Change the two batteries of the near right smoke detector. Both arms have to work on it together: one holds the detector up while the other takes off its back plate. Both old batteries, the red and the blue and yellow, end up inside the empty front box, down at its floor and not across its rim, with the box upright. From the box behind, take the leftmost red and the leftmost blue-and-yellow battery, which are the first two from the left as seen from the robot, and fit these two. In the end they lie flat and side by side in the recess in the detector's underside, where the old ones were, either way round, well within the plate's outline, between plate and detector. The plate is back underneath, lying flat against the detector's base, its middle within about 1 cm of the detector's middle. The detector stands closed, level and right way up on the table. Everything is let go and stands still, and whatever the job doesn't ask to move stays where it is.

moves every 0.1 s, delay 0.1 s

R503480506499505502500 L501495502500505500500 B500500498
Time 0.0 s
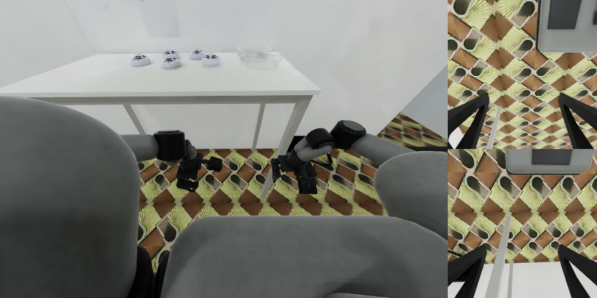C546 R559613324496600498400496500089e621555265 L472613323501600499499499400089e415525272

R506460512498510504500 L500490505500509500500
R510448520499512504500 L499486507501511501500
R508449518499512504500e503443504 L497486508501511501500
R509451518498513504500e501445501 L497487507500511501500e505480496
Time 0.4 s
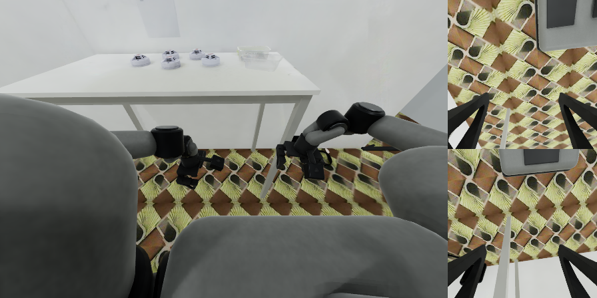C546 R560598328490599496401490512089e622543266 L474609325502600499486500401089e416522271

R511447519499513503500 L496487508501510501500e506479496
R509446520499513504500 L498483511502510501500
R508449516498512505500 L502483510501511500500
R510451517498512504500 L500486508500511501500
